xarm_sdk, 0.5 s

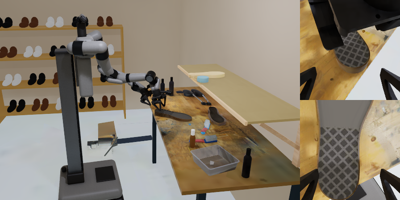R 533 -235 66, 29 -19 -94, -57 -82 0, 88. L 500 -148 74, 47 -73 -50, -84 -54 -1, 89. Base. Camera -2 -2051 812, 23 91 -34, 97 -24 0
right.set_servo_cartesian([533.0, -234.8, 66.4, -179.8, -20.3, -34.5])
right.set_gripper_position(834)
left.set_servo_cartesian([500.0, -148.1, 74.2, -179.1, -59.8, -58.5])
left.set_gripper_position(844)
base.move(0.0, 0.0, 0.0)

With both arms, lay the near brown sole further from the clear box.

right.set_servo_cartesian([535.9, -220.9, 64.8, -179.8, -18.3, -37.2])
right.set_gripper_position(850)
left.set_servo_cartesian([497.5, -160.1, 74.3, -179.0, -63.0, -60.5])
